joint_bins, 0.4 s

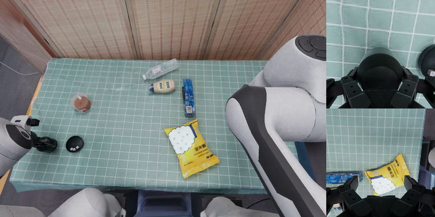R joints 0 -41 -1 -153 -1 112 45, 330 -253 322, -1 -1 -100, -100 0 1, 85. L joints 44 12 5 -151 -4 163 4, 275 569 43, -1 -1 -100, 6 -100 1, 71. Camera 130 -13 872, 38 2 -92, 2 -100 -2

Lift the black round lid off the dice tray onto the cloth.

128 128 128 128 128 128 128 255 128 129 128 128 128 128 128 92
